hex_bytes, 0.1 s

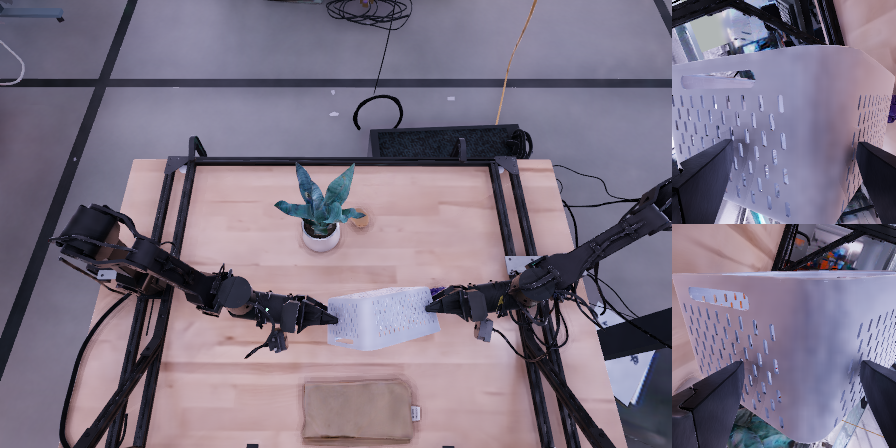R 178 758 176, -98 16 -10, -12 -93 -34, 59. L -15 757 156, 99 6 -13, -2 94 33, 61. Camera 932, -1 91 42, 100 1 0

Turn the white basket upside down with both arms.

8087D98288368716D44CC8118347EB79F8719334AD
